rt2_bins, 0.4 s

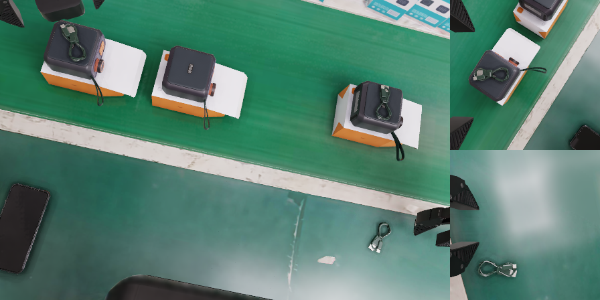R 273 -492 46, -24 6 -97, 25 97 -1, 46. L 468 266 211, 0 0 -100, -52 85 0, 108. Camera 159 35 845, 23 -10 -97, 19 -97 15

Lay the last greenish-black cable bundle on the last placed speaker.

0 125 148 128 128 127 120 148 128 128 128 128 128 128 1
